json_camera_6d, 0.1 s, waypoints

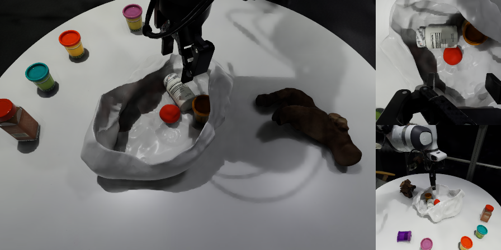R -20 -109 508, -13 52 84, 51 76 -40, 67. Camera 563, 0 -46 -89
{"arm": {"position": [-0.020, -0.109, 0.508], "rotation": [0.853, -0.374, 0.365, 0.506, 0.765, -0.399], "gripper": 0.067}}

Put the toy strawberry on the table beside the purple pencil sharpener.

{"arm": {"position": [-0.020, -0.086, 0.523], "rotation": [0.855, -0.377, 0.357, 0.503, 0.773, -0.387], "gripper": 0.067}}
